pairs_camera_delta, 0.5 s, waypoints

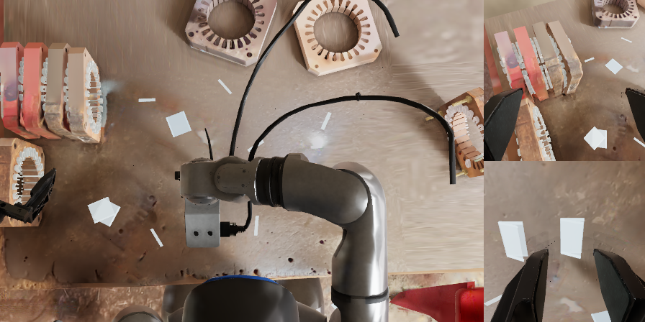R -55 44 838, -1 12 99, -100 1 -1, 34. L -274 3 635, 28 -66 70, 94 35 -5, 82. Camera 863, 2 -12 -99

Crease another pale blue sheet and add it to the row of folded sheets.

R: position x=+94 y=+8 z=-23 rotation rx=-1.1 ry=+3.1 rz=+29.3 grip=+16 | L: position x=+0 y=+0 z=+0
